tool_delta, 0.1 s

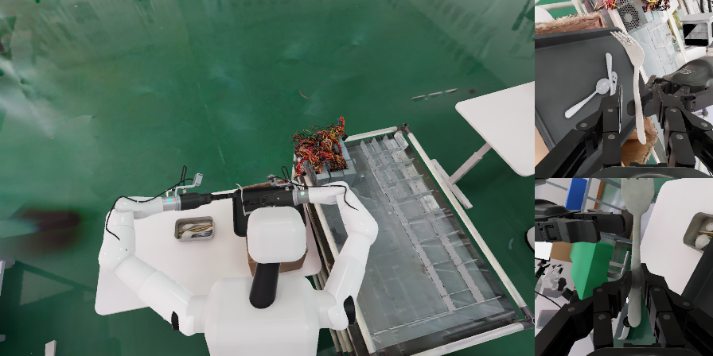R -121 1147 575, -96 28 3, 27 89 37, 10. L -171 1117 599, 86 39 33, 49 -81 -33, 29. Camera 1581, -1 85 52, 100 2 0

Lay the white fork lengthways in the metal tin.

R500500500500500500490 L500501526499493503501
